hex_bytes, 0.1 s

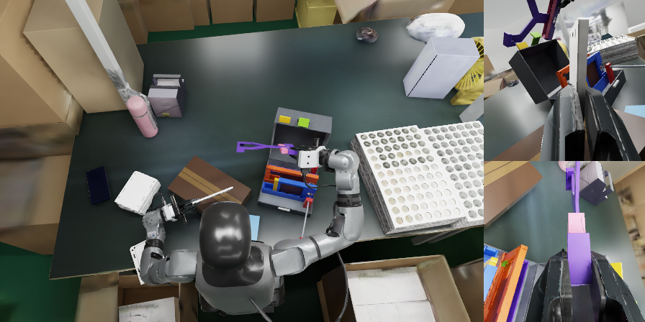R 142 805 466, -76 46 46, 6 -66 75, 14. L -176 954 354, 93 -25 29, 36 34 -87, 6. Camera 1120, -2 88 47, 100 2 0

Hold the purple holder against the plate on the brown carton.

80C7E383484A8117F9FFF800800800800800800FFF
